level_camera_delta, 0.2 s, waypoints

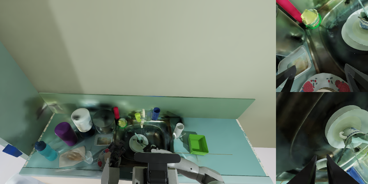R 98 1208 459, -7 94 33, -63 -30 72, 18. L -164 1179 504, 3 61 79, 82 44 -37, 89. Camera 1305, 1 71 70, 100 -1 0

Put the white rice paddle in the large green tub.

R537493504497507500482 L509504498501504503494
